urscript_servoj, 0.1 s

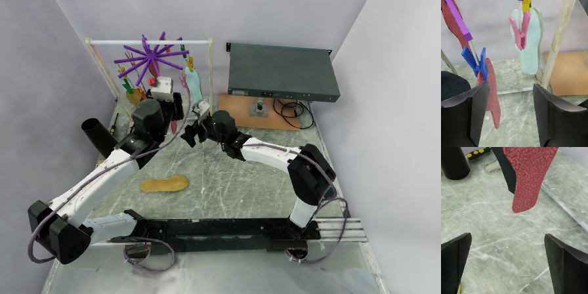R joints 46 103 69 22 -10 0, 357 108 212, 54 82 -20, 83 -56 -3, 82. L joints -31 69 61 5 -24 0, 383 155 346, 99 -13 -5, -13 -99 -2, 49. Camera -123 6 856, 52 -3 -85, -2 -100 2
servoj([0.8041, 1.8001, 1.2089, 0.3810, -0.1826, -0.0046]) # right
rq_move(10) # right
servoj([-0.5470, 1.2078, 1.0639, 0.0865, -0.4199, 0.0044]) # left
rq_move(109) # left

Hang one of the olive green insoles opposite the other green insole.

servoj([0.7703, 1.6735, 1.0969, 0.2896, -0.1611, 0.0416]) # right
rq_move(9) # right
servoj([-0.6637, 1.3465, 1.1950, 0.1281, -0.7443, -0.0117]) # left
rq_move(107) # left
